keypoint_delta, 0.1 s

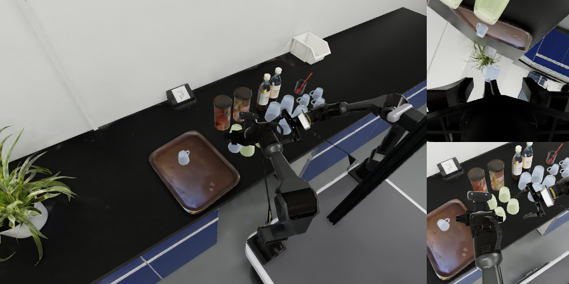R 281 805 691, -91 27 -31, 40 41 -82, 84. L 103 765 616, -25 83 50, -97 -23 -9, 41. Camera 1002, 0 78 62, 100 0 0

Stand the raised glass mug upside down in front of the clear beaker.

R489505502499502514497501502 L532494508572504527490488506
